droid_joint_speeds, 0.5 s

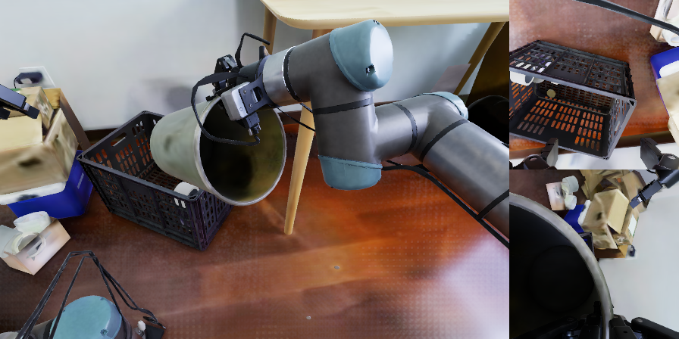R joints 128 -95 89 -144 -68 77, 342 183 595, 39 79 -47, 20 43 88, 5. L joints 129 -112 90 -89 -115 30, 284 636 525, 52 -13 -84, -2 99 -17, 88. Camera -109 -14 850, 72 18 -67, 25 -97 0

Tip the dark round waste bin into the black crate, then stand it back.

[-0.27, -0.09, 0.08, 1.00, -0.07, -0.88, 1.00, 0.00, 0.00, 0.00, 0.00, 0.00, 0.00, 0.00]
